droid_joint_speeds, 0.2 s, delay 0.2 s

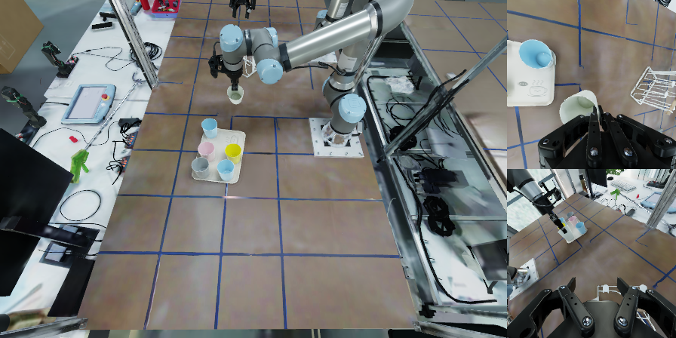R joints 86 -94 106 -113 -53 -50, 514 -109 320, 17 59 -79, 77 -58 -27, 84. L joints -80 -95 -105 -73 70 10, 522 248 208, 0 -34 -94, 1 -94 34, 4. Camera 456 1067 910, -3 -48 -88, -100 -1 4

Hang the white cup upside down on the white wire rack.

[0.07, 0.33, -0.23, 0.37, 0.47, -1.08, 0.00, -0.09, -0.06, 0.08, -0.18, -0.86, 0.06, 1.00]
